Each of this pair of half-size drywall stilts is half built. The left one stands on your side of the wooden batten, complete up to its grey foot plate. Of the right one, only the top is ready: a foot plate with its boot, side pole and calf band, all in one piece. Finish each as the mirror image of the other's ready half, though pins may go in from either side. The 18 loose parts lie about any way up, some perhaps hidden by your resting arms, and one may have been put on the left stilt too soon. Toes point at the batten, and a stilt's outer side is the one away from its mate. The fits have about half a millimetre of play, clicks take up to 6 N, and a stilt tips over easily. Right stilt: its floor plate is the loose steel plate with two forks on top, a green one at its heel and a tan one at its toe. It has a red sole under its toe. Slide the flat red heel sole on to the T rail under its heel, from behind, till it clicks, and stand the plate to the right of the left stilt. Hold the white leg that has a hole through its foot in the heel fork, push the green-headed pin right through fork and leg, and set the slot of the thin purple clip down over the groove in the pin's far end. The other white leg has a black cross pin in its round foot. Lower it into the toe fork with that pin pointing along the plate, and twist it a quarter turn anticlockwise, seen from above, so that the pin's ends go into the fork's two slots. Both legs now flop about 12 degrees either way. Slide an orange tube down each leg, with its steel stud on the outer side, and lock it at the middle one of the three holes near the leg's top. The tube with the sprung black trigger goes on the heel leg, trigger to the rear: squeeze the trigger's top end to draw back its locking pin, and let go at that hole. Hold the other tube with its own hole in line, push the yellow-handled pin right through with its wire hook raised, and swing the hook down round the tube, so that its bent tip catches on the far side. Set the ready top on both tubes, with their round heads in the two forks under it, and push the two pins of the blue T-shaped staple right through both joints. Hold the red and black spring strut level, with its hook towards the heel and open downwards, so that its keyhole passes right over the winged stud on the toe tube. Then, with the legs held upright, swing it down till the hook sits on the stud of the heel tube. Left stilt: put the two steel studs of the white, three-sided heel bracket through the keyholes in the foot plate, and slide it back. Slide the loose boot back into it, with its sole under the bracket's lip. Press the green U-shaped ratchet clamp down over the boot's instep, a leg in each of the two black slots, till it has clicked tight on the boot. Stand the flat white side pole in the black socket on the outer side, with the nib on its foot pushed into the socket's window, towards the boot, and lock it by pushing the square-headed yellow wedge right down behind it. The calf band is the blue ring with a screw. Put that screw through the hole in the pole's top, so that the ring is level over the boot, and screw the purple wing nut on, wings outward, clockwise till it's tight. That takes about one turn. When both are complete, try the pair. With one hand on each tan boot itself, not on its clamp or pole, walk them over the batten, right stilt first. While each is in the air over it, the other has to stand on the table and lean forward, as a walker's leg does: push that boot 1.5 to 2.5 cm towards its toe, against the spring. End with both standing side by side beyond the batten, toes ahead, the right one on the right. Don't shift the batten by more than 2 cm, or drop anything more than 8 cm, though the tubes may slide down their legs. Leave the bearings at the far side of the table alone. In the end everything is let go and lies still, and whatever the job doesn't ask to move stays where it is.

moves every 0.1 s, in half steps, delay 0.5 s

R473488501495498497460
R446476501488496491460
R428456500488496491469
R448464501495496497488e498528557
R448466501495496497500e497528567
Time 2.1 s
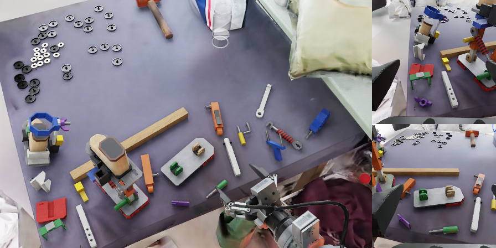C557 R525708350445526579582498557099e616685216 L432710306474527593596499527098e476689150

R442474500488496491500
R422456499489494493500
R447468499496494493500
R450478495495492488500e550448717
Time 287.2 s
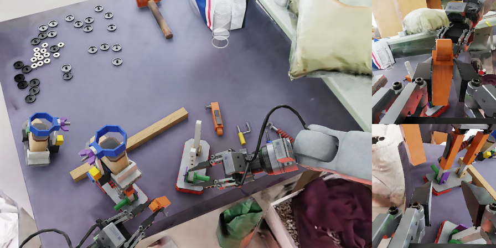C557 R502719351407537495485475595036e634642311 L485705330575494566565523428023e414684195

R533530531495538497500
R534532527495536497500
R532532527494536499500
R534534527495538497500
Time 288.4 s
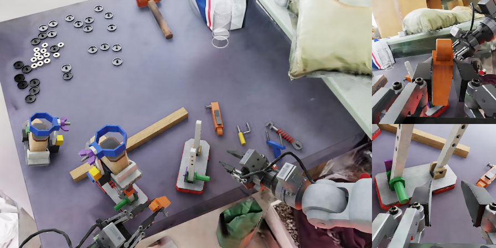C557 R525735376436543563562481576036e639645303 L485705330575494566565523428023e414684195

R519516521499522498500
R514514516499518498500
R523518522499524498500
R517518521498522500500
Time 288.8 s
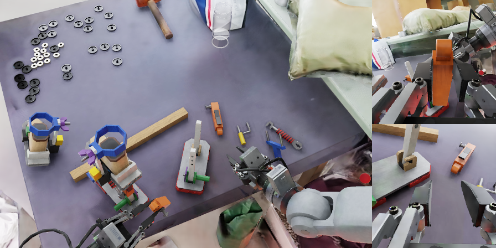C557 R532741384456546577580482557036e635653304 L485705330575494566565523428023e414684195

R512512511498512500500
R512510509498510500500
R512512511498512500500
R510510511499512498500
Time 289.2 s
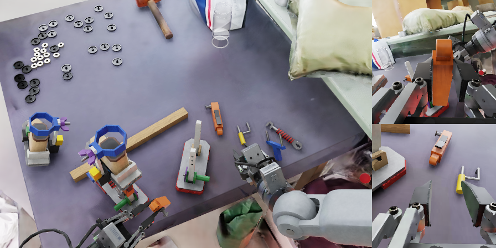C557 R537745389472547584589481540036e631659304 L485705330575494566565523428023e414684195

R510508509499512498500
R508506510498510500500
R506506510500510500500
R509506513500510498500
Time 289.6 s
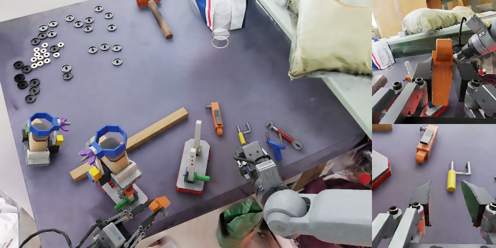C557 R540747392481548586593482531036e628663305 L485705330575494566565523428023e414684195

R502506507
hold
hold
hold
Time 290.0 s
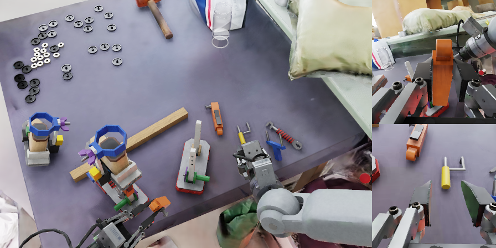C557 R542749394488549586595481524036e626666305 L485705330575494566565523428023e414684195

hold
hold
hold
R498516508503500497500
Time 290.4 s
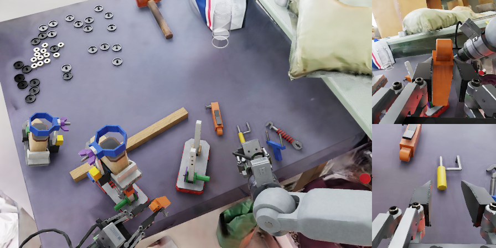C557 R543750395491549587596481520036e624667305 L485705330575494566565523428023e414684195

R496530516506498493500
R499528510504498493500
R503522513
R500516516
R500516516
R499512510
R499508510
R497508512
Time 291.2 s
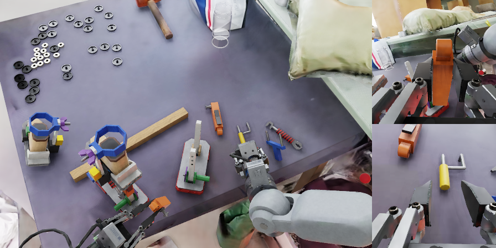C557 R542754398493547588595477520036e621670306 L485705330575494566565523428023e414684195

R499508512
R499508512
R499508510
R499504506500500498464
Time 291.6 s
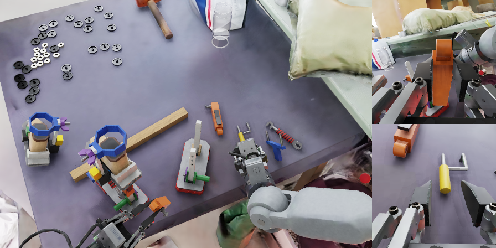C557 R542756401493547588595476520036e619671307 L485705330575494566565523428023e414684195

R500502500500500498464
R500502498500500500475
R500502498500500500488
R500502498500500500488
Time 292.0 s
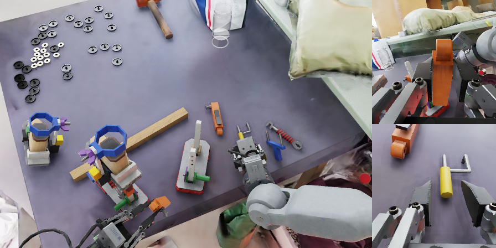C557 R542757403493547588595476521036e617672307 L485705330575494566565523428023e414684195

R500502498500500500488
hold
hold
hold
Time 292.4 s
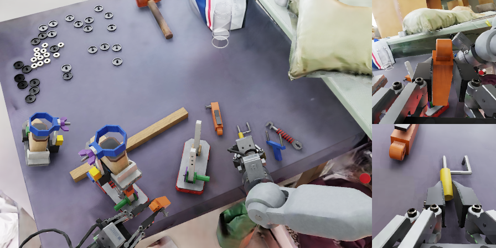C557 R542758404493547588595476520014e617672307 L485705330575494566565523428023e414684195

hold
R499476498 L512490526491490502490
R499452498 L522480553481480503490
R496454501 L526472537487486501490
R489448501502486500490 L528468538489486501490
R487438495502476499490 L523478555481480503490
R495448497502482499490 L527470540487488501490
R484468490502478499490 L528470538487488501490
R479476486500470498490 L524480553481480503490
R494482492500480498490 L527468540490486499490
